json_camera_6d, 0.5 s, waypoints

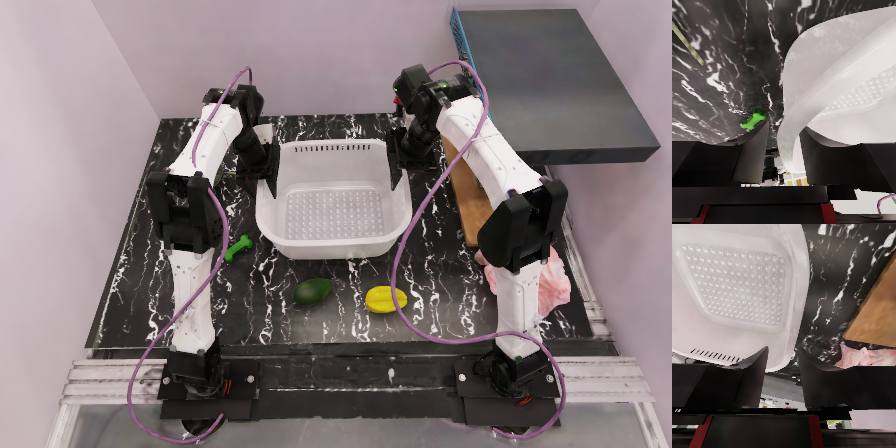R 147 -93 832, -16 35 92, 98 -3 18, 46. L -175 -78 913, 16 49 85, 99 -3 -17, 45. Camera 852, -2 -50 -86
{"right": {"position": [0.147, -0.093, 0.832], "rotation": [-0.087, -0.935, 0.342, 0.984, -0.026, 0.178], "gripper": 0.046}, "left": {"position": [-0.175, -0.078, 0.913], "rotation": [0.055, -0.869, 0.491, 0.985, -0.033, -0.168], "gripper": 0.045}}

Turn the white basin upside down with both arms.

{"right": {"position": [0.156, -0.101, 0.831], "rotation": [-0.044, -0.951, 0.306, 0.991, -0.003, 0.135], "gripper": 0.046}, "left": {"position": [-0.175, -0.078, 0.913], "rotation": [0.055, -0.869, 0.491, 0.985, -0.033, -0.168], "gripper": 0.046}}
